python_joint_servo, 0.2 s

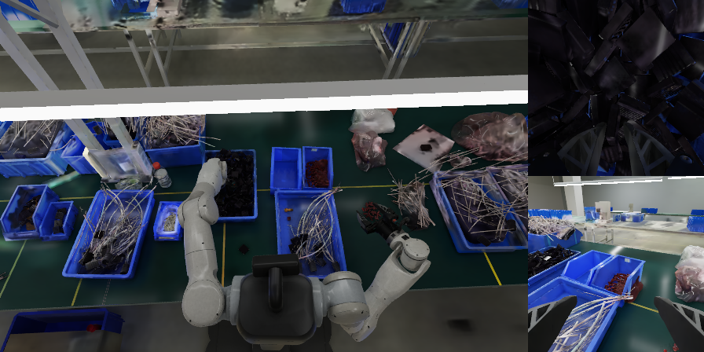R joints -97 -73 149 -119 -1 40 82, 359 -401 275, 88 37 -28, 39 -92 1, 82. L joints 171 80 -109 -40 -70 6 -63, 547 227 67, -7 0 -100, -100 -3 7, 19. Camera -157 36 1321, 56 -2 -83, -4 -100 -1
right.servo_j([-1.695, -1.276, 2.609, -2.075, -0.009, 0.696, 1.436])
right.gripper.move(0.082)
left.servo_j([2.991, 1.403, -1.901, -0.702, -1.213, 0.113, -1.102])
left.gripper.move(0.019)

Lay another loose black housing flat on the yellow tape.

left.servo_j([2.987, 1.413, -1.869, -0.706, -1.249, 0.102, -1.092])
